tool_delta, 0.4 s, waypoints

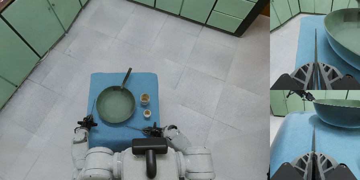R 38 1393 233, -90 37 22, 24 0 97, 5. L -375 1348 342, 9 55 83, 99 1 -12, 5. Camera 1412, -2 92 38, 100 2 0

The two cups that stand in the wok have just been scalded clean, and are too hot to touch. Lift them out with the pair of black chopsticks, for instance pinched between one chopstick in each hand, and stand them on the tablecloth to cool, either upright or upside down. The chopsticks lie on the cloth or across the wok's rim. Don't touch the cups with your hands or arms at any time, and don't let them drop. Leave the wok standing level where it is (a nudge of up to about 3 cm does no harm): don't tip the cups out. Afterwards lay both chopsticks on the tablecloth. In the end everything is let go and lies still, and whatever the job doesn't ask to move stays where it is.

R494502504500500500495 L472507523504501495495
